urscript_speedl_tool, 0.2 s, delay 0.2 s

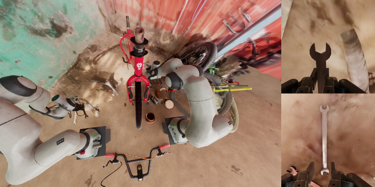R 198 1007 547, 0 100 0, 91 0 41, 34. L -666 1040 119, 9 98 -15, 84 1 54, 18. Camera 1106, 6 95 31, 100 -6 0

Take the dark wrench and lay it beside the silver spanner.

speedl(in_tool([-0.002, 0.000, -0.001, 0.00, 0.00, 0.00]), a=5) # right
rq_move(156) # right
speedl(in_tool([0.000, 0.000, 0.000, 0.00, 0.00, 0.00]), a=5) # left
rq_move(255) # left
